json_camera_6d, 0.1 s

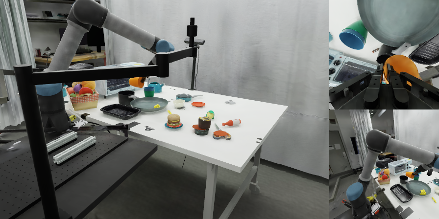R -138 -195 1587, -57 60 56, -33 45 -83, 8. Camera 524, 0 -94 -33
{"arm": {"position": [-0.138, -0.195, 1.587], "rotation": [0.749, 0.660, 0.059, -0.335, 0.453, -0.826], "gripper": 0.008}}

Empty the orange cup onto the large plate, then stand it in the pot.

{"arm": {"position": [-0.151, -0.191, 1.595], "rotation": [0.791, 0.608, 0.064, -0.275, 0.447, -0.851], "gripper": 0.000}}
